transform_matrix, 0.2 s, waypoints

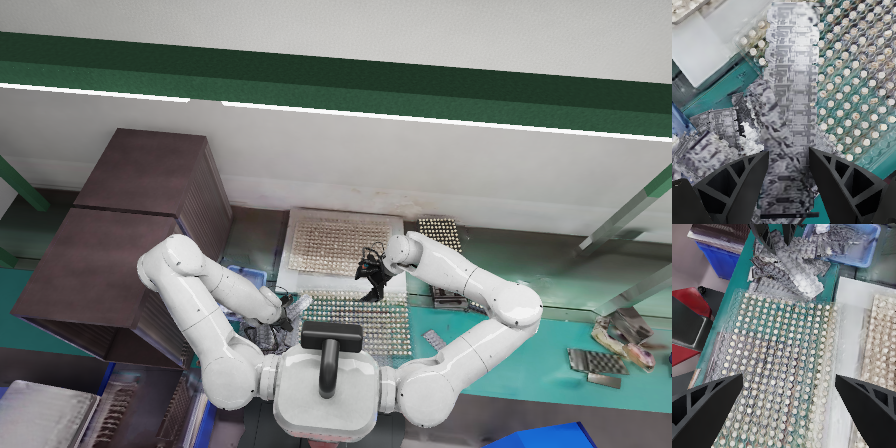R 346 -81 301, -12 46 -88, 97 26 1, 73. L 263 179 160, 20 -12 -97, -61 -79 -3, 40. Camera -166 -7 1457, 54 2 -84, 9 -100 3
right matrix: -0.230 0.966 -0.116 0.346 0.852 0.257 0.456 -0.081 0.471 0.006 -0.882 0.301; gripper: 0.073
left matrix: 0.764 -0.612 0.204 0.263 -0.600 -0.790 -0.125 0.179 0.237 -0.027 -0.971 0.160; gripper: 0.040

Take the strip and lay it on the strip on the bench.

right matrix: -0.230 0.966 -0.116 0.346 0.852 0.258 0.456 -0.081 0.471 0.006 -0.882 0.301; gripper: 0.074
left matrix: 0.653 -0.735 0.185 0.279 -0.707 -0.678 -0.199 0.132 0.272 -0.001 -0.962 0.189; gripper: 0.027
